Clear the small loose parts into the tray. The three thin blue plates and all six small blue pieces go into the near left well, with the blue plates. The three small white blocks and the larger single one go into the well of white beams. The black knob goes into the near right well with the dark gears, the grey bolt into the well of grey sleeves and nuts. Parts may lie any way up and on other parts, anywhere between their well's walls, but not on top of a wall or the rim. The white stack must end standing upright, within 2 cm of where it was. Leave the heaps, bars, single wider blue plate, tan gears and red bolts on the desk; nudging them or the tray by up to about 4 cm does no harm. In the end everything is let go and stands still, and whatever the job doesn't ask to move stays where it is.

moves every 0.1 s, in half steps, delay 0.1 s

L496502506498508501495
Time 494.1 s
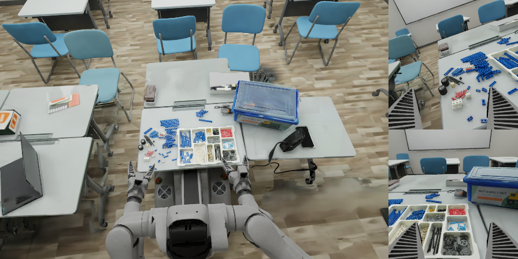C558 R549778380493537593600502506119e596726228 L422778374496538592595529492119e437741211

L493502512495516503495
L492502524491526504492e425560541
L492498533492532506492e402570559
L495496540491534509492
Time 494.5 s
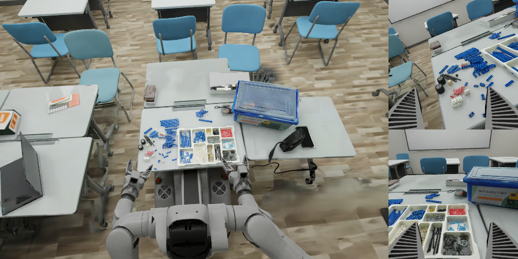C558 R549778380493537593600502506119e596726228 L420780376507544590593531478110e428747216

L495498540489534510492
L495496540490532512492
L494496538491532513492
L496498538489530514492
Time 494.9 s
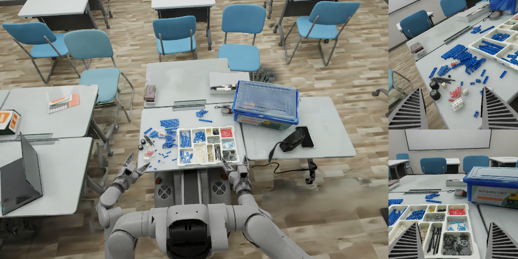C558 R549778380493537593600502506119e596726228 L419781382524552582582534455097e407756231

L494500538488528517492
L496500538486528518492
L495500536486528518492e388438589
L498498537486526520492e393418590
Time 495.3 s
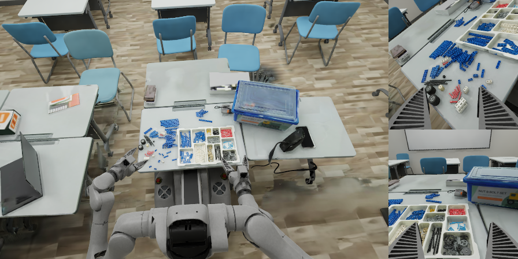C558 R549778380493537593600502506119e596726228 L418782388533562571567537436084e386753248

L493502537485524523492
L502502535483524524492
L500500536483522524492e435392603
L499494538483522524492e446372604
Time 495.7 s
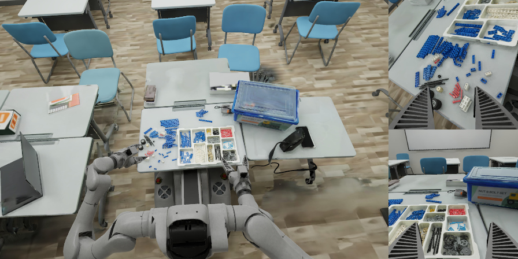C558 R549778380493537593600502506119e596726228 L419784394535575556550536421071e370737268

L494498538482520527492
L494492543482518527492
L494482547484516526492
L487464560487514529492
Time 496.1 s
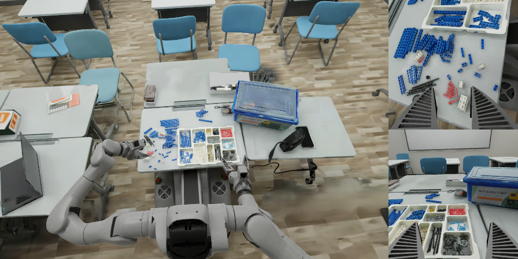C558 R549778380493537593600502506119e596726228 L423789397530588536531527409058e363715290

L494458565485516529493e520470646
L507458573480518532500e534432673
L517454576478520533500e550390683
L508450570484516530500e549378654
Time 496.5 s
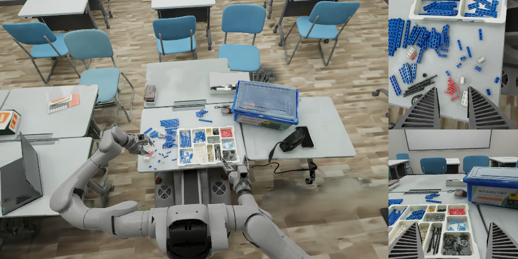C558 R549778380493537593600502506119e596726228 L423792401523595523522518404050e365708308

L500446569483516533500e563360647
L491444567483514533500e573354636
L489444563486510531500e580362617
L489442559491508527500e575380590
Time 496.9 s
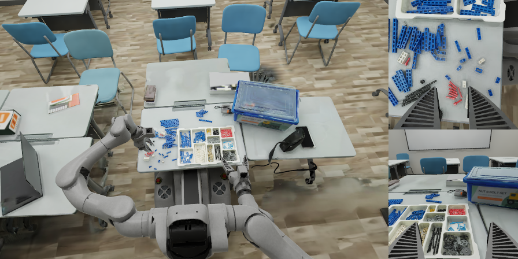C558 R549778380493537593600502506119e596726228 L426793405513599509513507401050e372696327

L493444555498506519500e560412559
L508458543500506509500
L511484519494504505500
L512496510492504506500
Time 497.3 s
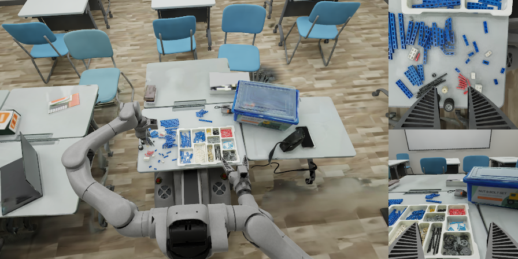C558 R549778380493537593600502506119e596726228 L425787412502600503508503400050e383681339

L511494513494504505500
L509492509
L505492506
Le508486503
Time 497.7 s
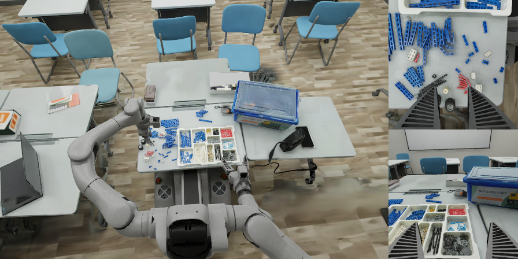C558 R549778380493537593600502506119e596726228 L426786414499600500507500400050e389678343

Le507486501
L503494505
L502496504
hold
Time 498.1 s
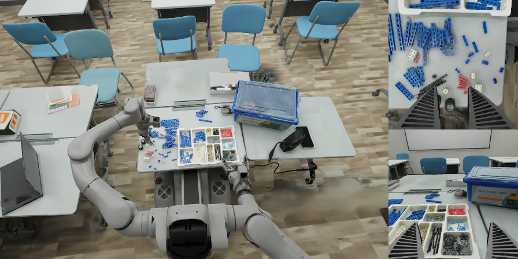C558 R549778380493537593600502506119e596726228 L426786414499600500507500400050e390676343

Le500500500
Le500500500
Le500500500
Le500500500
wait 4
L501508488
L501516479
L500532460500490500500
L499544443500482500500e486492485
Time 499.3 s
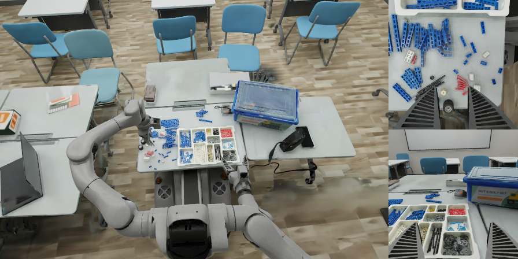C558 R549778380493537593600502506119e596726228 L427788411499600500507500400050e389676343

L498530459498486501500e497482490
L495514471503488501495
L499530458503482501495
L499542443498480501492
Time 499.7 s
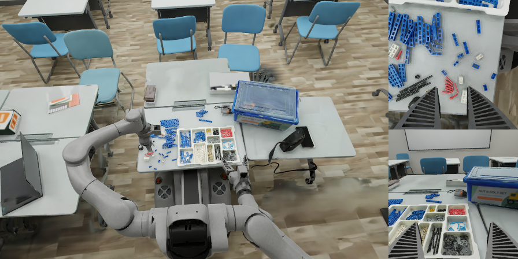C558 R549778380493537593600502506119e596726228 L427795403499600500517500402046e386676340

L496544442498482501492
L496540446498482501492e482516486
L495536449497484499492e486512489
L494520470500490500492
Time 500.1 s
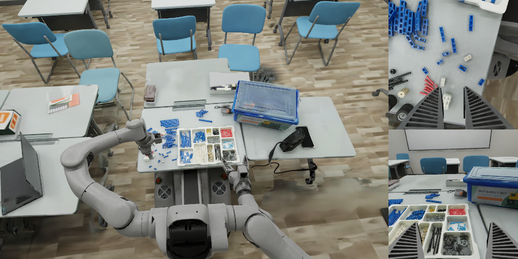C558 R549778380493537593600502506119e596726228 L428803393500600500529500404034e382681338

L495516476500492500492
L497518475498492501492
L496518473498492501492
L496516478498494501493e500496500
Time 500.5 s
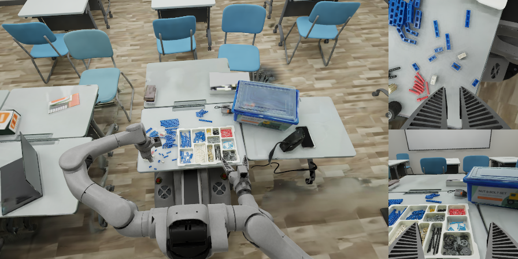C558 R549778380493537593600502506119e596726228 L428806388500600500535500406021e380683336

L496514482e504488500
L500500500503498501500
L501500497
L497506490
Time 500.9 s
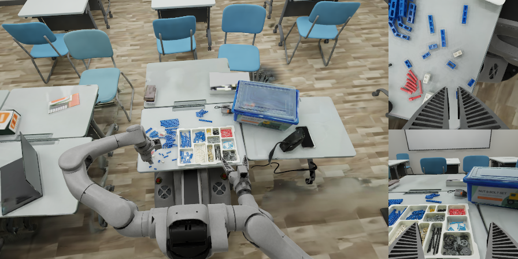C558 R549778380493537593600502506119e596726228 L428808386500600500537500407016e380682336

L496508487e505484502
L497508486498498501500e508480503
L501494506
L498496505
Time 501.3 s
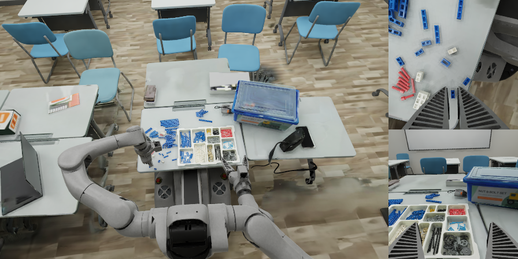C558 R549778380493537593600502506119e596726228 L427810383500600499538499407016e381681336

hold
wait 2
L493502495
L486504489
L484504490
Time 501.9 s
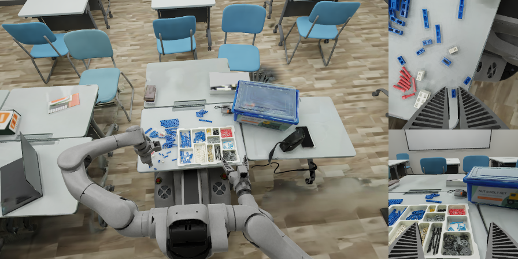C558 R549778380493537593600502506119e596726228 L426810383500600499538499408016e380680336

L486502494
L492506497e504480498
L497510499e511478504
L503504514
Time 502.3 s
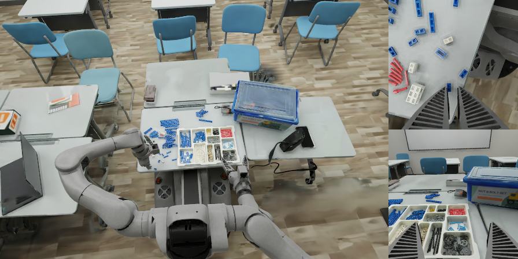C558 R549778380493537593600502506119e596726228 L424812380499600498538498408016e380679334

L502510508
L500514500
L500516496
L500512496e511486508
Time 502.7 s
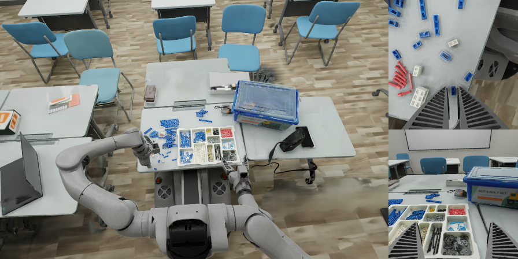C558 R549778380493537593600502506119e596726228 L424813382500600499538500407016e381678335

L500510496e512482507
L500500500
L500500500
L498494487
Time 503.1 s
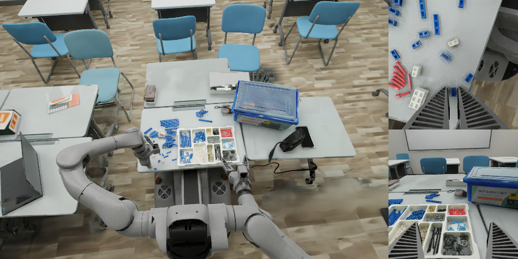C558 R549778380493537593600502506119e596726228 L424814382500600499538500408015e382677336

L499494489
L496494497
L498498496
L498500496
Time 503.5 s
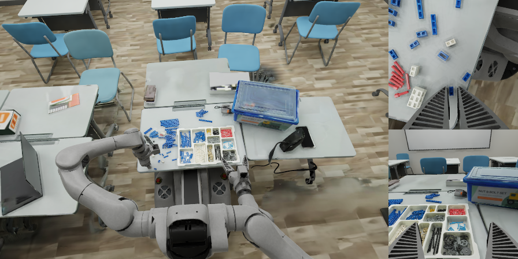C558 R549778380493537593600502506119e596726228 L424814381500600499538499407015e381677336

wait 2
L497500499
L496500502
L496502502
L496504502e512486505
L498504501e512484507
L503494510
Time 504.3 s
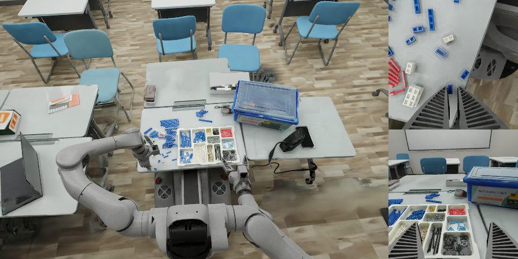C558 R549778380493537593600502506119e596726228 L424815380499600498538498408015e382676336

L501498506
hold
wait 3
L502502499
hold
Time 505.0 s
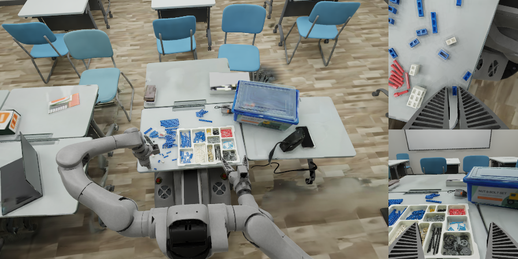C558 R549778380493537593600502506119e596726228 L424814381499600499538499407015e383675336

L501502497
L503504496
L503504496497500499495e510490506
L503502496497500499495e510490506
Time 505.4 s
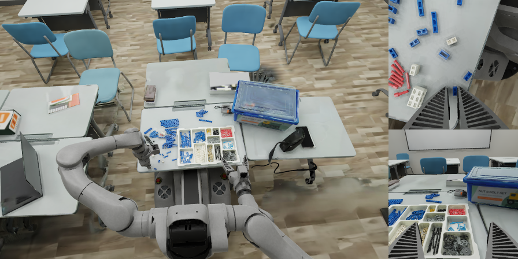C558 R549778380493537593600502506119e596726228 L424815381499600499538499408014e383675337

L501498502500500500495
L502498499500500500495
L502498499500500500495
L502498499500500500495
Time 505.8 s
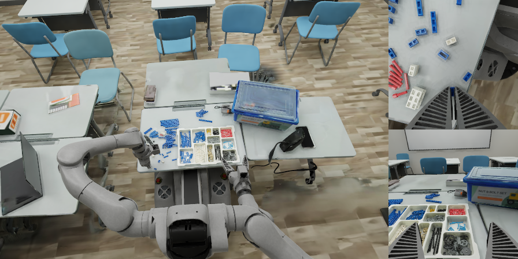C558 R549778380493537593600502506119e596726228 L424815381500600498538499408005e384674337

L500498500500500500495
hold
L500498500500500500509
hold
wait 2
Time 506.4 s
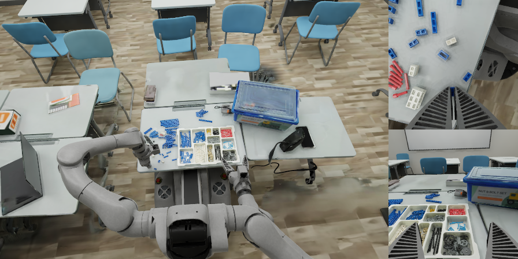C558 R549778380493537593600502506119e596726228 L424815381500600498538499408005e384674337

L499490498
L500480500
L503456501
L508438503
